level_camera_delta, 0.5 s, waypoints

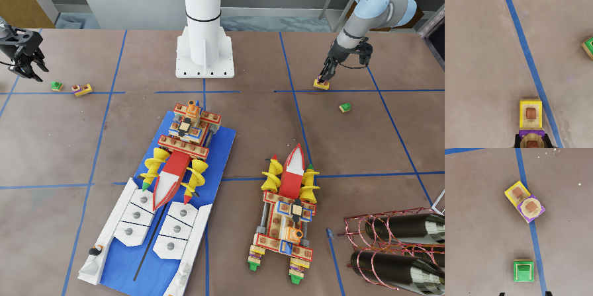R -675 630 592, 0 100 0, -12 0 -99, 49. L 473 659 657, 0 100 0, -29 0 -96, 31. Camera 705, 4 91 42, 100 -5 0

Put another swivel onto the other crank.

R500500500500500500501 L500507500500500500469
